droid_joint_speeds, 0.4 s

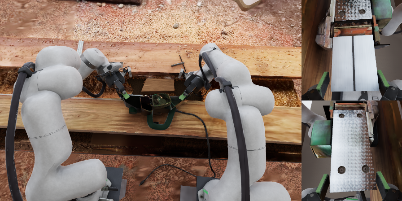R joints 12 63 -13 -81 55 58 -72, 427 -84 70, -78 63 -1, 6 6 -100, 85. L joints 22 55 -18 -95 -29 75 64, 401 173 78, -74 -67 -8, -5 -7 100, 86. Camera 30 35 1112, 35 2 -94, 10 -100 1

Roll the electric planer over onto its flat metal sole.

[0.00, 0.00, 0.00, 0.00, 0.00, 0.00, 0.00, 0.00, -0.03, 0.00, 0.03, 0.00, -0.02, -0.01, 0.01, 0.00]
